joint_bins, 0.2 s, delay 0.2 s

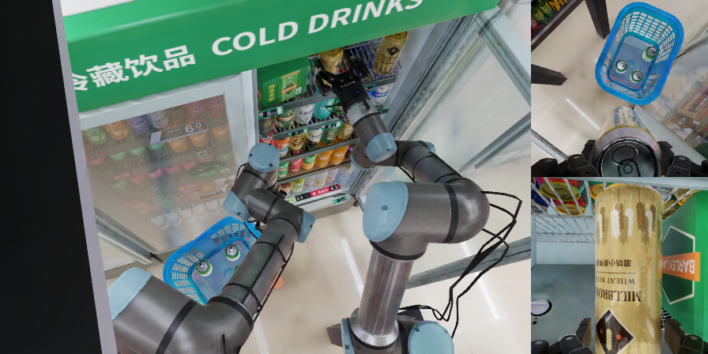R joints 71 -54 104 -230 -65 0, 784 -312 323, 99 11 0, -11 99 0, 76. L joints 45 -61 97 -125 -90 3, 529 -41 57, 0 0 -100, 74 67 0, 67. Camera 160 63 1302, 32 -10 -94, -28 -96 0

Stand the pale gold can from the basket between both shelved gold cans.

121 128 151 105 145 128 255 128 128 128 128 128 128 131
